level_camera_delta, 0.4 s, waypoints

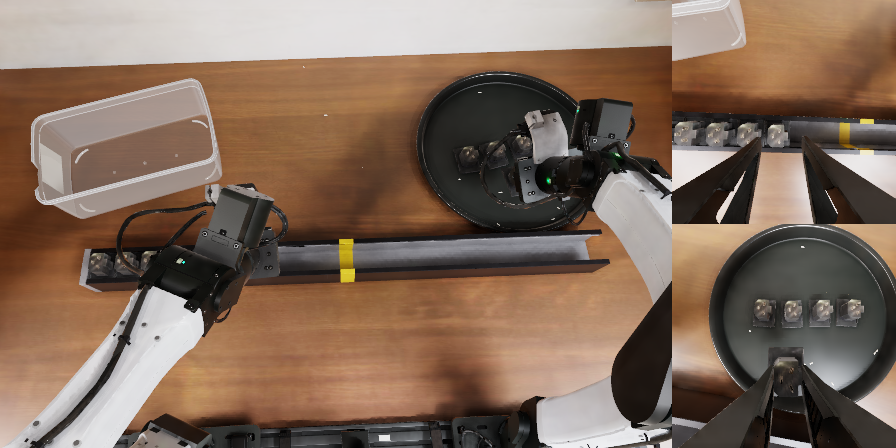R 314 688 360, -10 87 49, 97 -2 23, 29. L -137 662 222, -1 88 47, 99 -4 9, 40. Camera 792, -1 93 36, 100 1 0

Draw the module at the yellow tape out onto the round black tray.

R454536510498502503489 L500526500501506506499
